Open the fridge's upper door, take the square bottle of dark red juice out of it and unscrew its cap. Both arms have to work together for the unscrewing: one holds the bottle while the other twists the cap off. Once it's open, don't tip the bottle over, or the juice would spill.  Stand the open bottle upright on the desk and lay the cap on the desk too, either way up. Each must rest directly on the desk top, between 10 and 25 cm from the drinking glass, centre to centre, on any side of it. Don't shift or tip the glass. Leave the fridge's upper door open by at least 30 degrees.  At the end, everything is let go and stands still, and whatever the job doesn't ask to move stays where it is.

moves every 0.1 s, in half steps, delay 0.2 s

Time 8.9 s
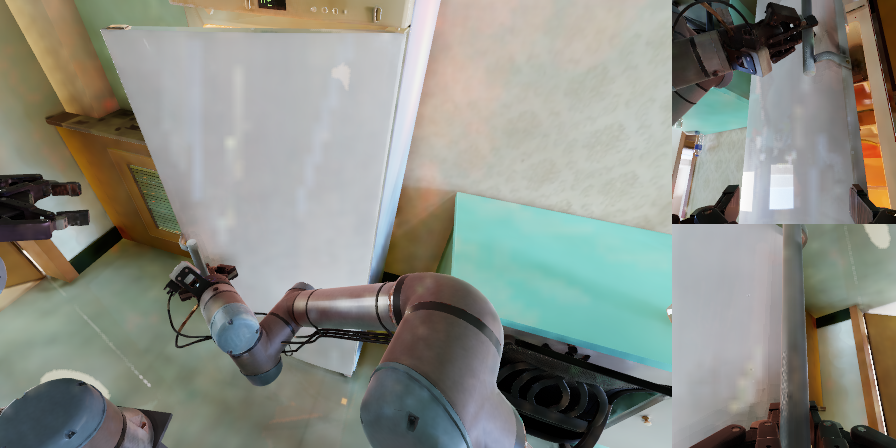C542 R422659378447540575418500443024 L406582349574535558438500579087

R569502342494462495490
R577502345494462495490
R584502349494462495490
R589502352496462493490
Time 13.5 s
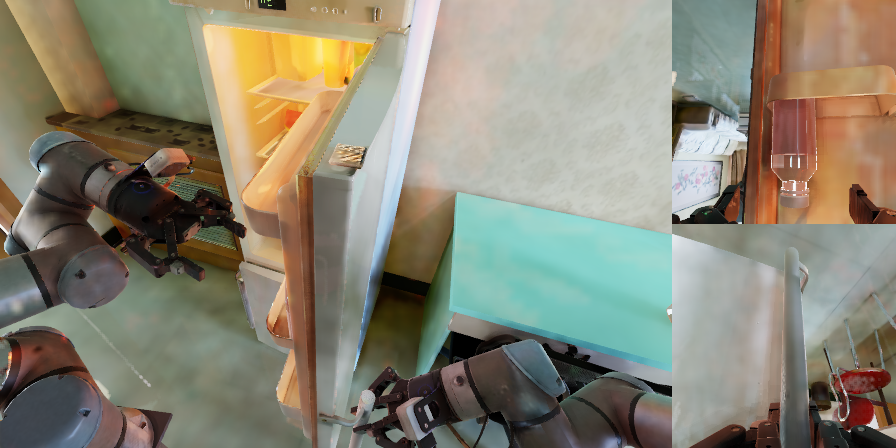C542 R516660293422562495506500400024 L469587324586526457544500590087

L569542493499536498500
L544528494499524498500
L527516498500514500500
L514508498500508500500
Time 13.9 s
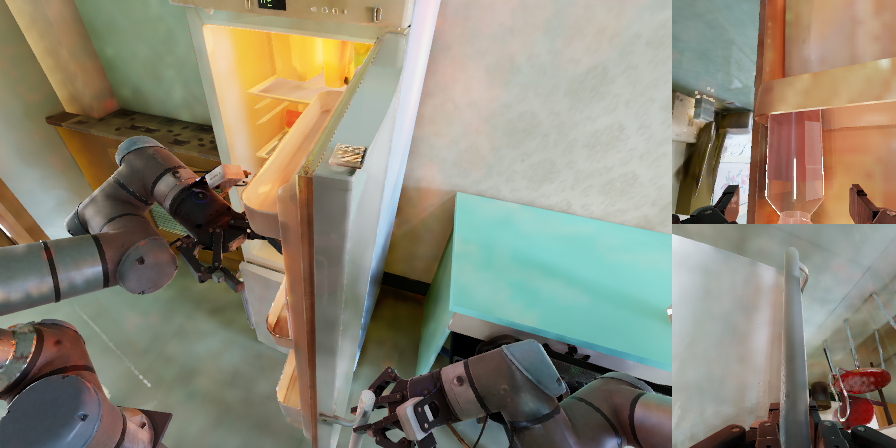C542 R516660293422562495506500400024 L481594323576526440562500579087

L506504500
hold
hold
hold
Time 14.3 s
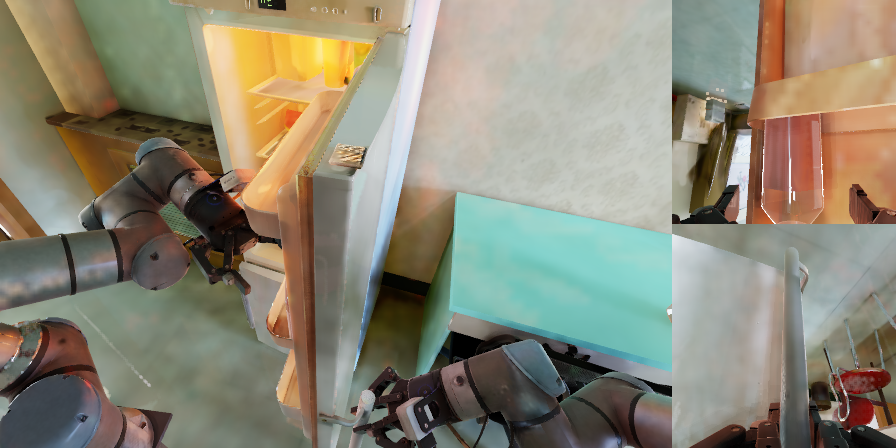C542 R516660293422562495506500400024 L483595323573526437565500576087

hold
hold
hold
L505504494
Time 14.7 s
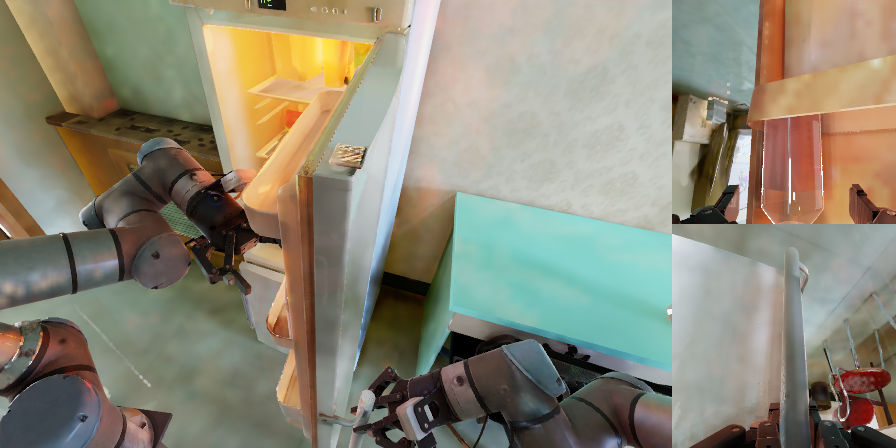C542 R516660293422562495506500400024 L483596323573526437566500576087

L510508491
L522516483
L529526474
L538532469
L543536463
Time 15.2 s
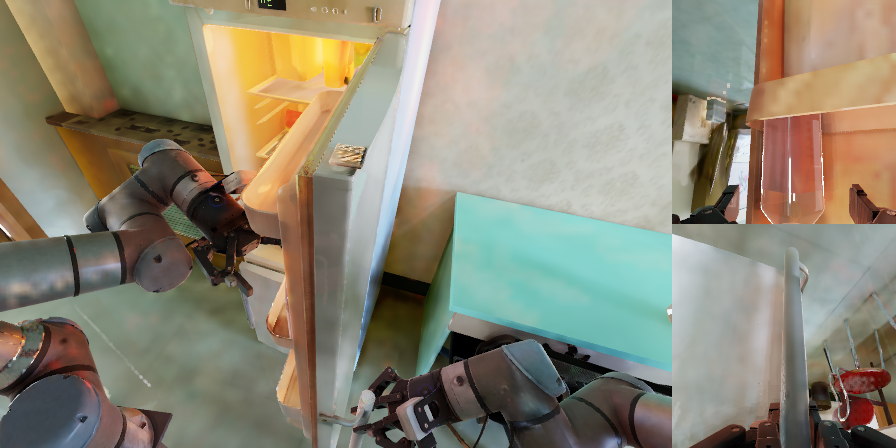C542 R516660293422562495506500400024 L484596322573526437565500576087

L547538458500500500494
L552540454500500500494
L551534454500498500494
L547528458
